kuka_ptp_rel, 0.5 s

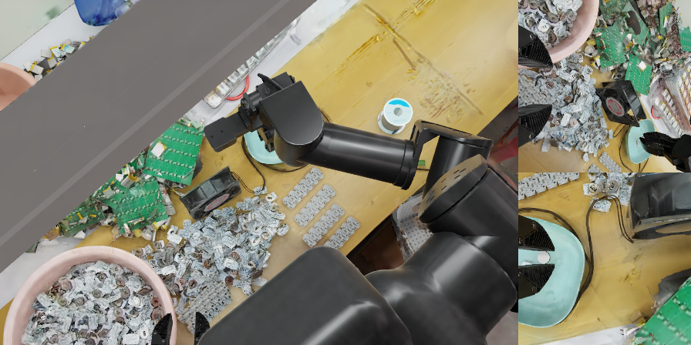R joints -9 -29 31 -101 61 47 88, 361 -255 62, -1 0 -100, 97 -25 -1, 15. L joints 21 78 -47 -149 43 19 36, 191 113 187, 54 -45 -71, -64 -77 0, 42. Camera 119 -2 1168, 18 -17 -97, -68 -73 0

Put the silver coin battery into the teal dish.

R: PTP_REL {A1 -1.34, A2 -1.73, A3 2.13, A4 -0.01, A5 -2.73, A6 1.72, A7 -1.30}
R: GRIP(7.8)
L: GRIP(43.1)
